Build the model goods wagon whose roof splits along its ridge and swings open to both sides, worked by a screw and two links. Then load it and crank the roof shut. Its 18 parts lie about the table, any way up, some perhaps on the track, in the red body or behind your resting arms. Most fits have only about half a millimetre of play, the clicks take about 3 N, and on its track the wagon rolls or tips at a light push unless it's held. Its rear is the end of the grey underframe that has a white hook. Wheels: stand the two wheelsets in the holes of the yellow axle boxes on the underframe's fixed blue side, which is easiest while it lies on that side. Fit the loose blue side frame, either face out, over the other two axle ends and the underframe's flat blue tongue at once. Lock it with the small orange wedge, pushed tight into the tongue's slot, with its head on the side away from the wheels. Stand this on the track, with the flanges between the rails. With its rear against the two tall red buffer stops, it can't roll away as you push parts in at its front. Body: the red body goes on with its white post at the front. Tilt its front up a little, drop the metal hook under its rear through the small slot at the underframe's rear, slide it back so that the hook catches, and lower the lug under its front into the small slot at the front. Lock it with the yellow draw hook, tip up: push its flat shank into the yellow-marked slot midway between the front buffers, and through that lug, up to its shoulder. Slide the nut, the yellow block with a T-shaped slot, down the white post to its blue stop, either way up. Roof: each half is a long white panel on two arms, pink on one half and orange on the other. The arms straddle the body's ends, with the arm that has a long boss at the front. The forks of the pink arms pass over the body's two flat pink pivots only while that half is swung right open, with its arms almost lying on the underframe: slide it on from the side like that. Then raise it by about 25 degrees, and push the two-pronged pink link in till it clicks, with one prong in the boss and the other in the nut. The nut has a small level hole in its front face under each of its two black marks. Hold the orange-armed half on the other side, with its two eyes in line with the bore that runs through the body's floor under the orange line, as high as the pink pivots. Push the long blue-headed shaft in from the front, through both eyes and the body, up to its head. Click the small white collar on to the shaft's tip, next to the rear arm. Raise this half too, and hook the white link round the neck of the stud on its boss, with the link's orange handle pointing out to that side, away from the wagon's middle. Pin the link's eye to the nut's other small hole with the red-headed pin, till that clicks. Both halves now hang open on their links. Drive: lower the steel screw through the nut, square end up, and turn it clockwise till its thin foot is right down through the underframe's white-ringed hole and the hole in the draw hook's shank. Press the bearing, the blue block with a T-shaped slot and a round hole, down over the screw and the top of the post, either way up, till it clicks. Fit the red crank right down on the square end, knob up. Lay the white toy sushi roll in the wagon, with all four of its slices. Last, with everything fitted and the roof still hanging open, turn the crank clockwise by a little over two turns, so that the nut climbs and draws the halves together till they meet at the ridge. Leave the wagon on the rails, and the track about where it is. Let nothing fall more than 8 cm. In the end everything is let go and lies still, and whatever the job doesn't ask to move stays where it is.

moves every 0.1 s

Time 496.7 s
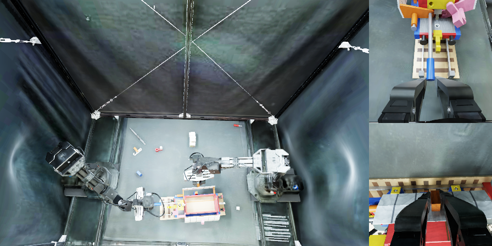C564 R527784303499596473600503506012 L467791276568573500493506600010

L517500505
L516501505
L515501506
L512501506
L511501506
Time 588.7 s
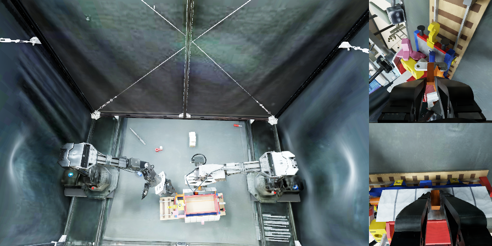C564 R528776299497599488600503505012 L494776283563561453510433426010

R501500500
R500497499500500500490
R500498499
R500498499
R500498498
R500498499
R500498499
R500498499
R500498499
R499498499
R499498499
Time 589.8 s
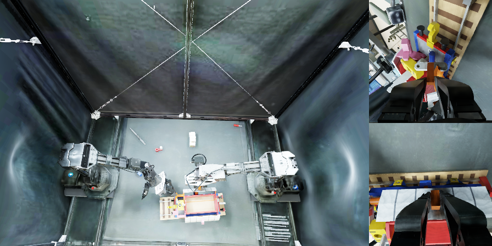C564 R528776299497599488600503504012 L495776283563561453509433426010

R499498499
R499498499
R499498499
hold
R499498499 L499500500
R499498500 L498501499499499501490
L498500498498500500490
L498500499
L498500499
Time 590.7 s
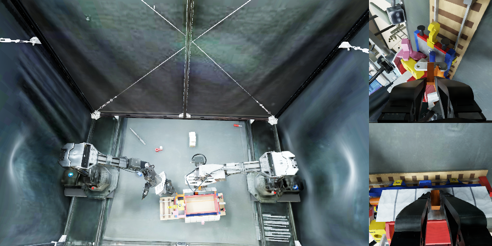C564 R528776299498599488600503505012 L495776283563561452509433426011

L497501498
L498500498
R499498499 L499499500
R499499500500500501518
R499498499500500501518 L500498499
R499498500500500501515
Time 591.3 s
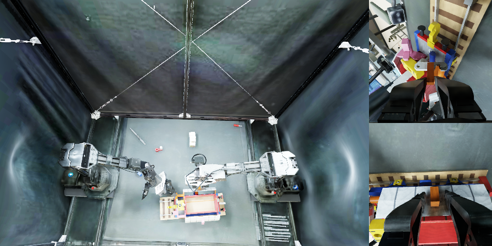C564 R528776299497599488600503505027 L495776283563561452509433427011

L499498499
hold
L500498499
L499498499
hold
L499499499
L499499499
hold
L499498499
hold
L500498500
hold
L499498499
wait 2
R501489503 L498497497499499499490
R501476505500499500500 L497495495498500498490
R509478517501494501500 L497497497
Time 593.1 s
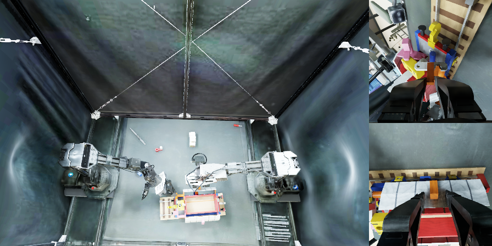C564 R528771299497599488600504507029 L495776283564560452509432427011

R516487530502490501500 L497496498
R517496533502491501500 L498496498
R522504535502490500500 L498498499
R525510534503488499500 L499499499
R526511537503488500500 L500499501500499500490
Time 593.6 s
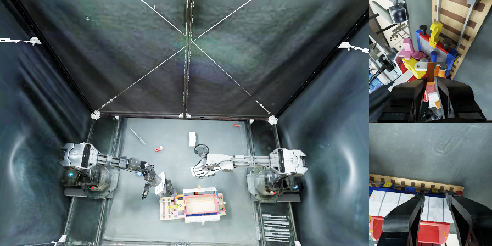C564 R534769311496599490597506523029 L495776283564559451509431428011

R518509526502493500500
R519510526502493499500
R522511529502490499500
R525512535502488500500
R519509527502493500500
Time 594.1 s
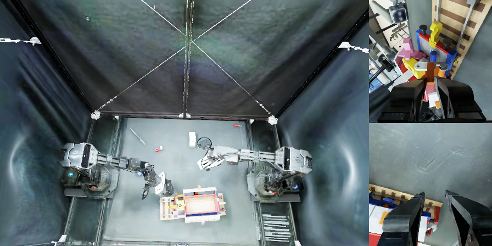C564 R542772325496600493591507540029 L495776283564560452509431428011

R519510526502492500500
R522512528502489499500
R525512535503488500500
R520510526502493499500
R520510525502493499500
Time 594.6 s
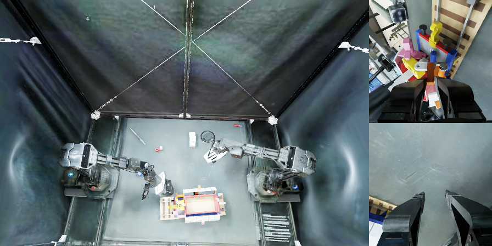C564 R549774336495600496584506554029 L495776283564560452509432428011

R522512527502489500500
R526513534502488500500
R520511525501493499500
R519510524501493499500
R521512526501489500500
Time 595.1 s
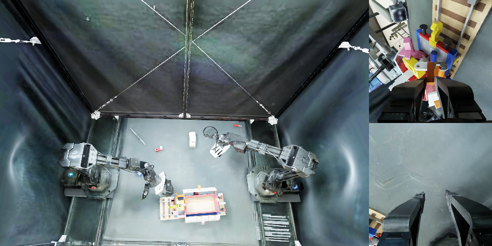C564 R555777346494600498575505566029 L495775283565559452510431428011

R526514533502488500500
R520511524501494500500
R520511523500493500500
R521513525501490499500
R527515532501489499500
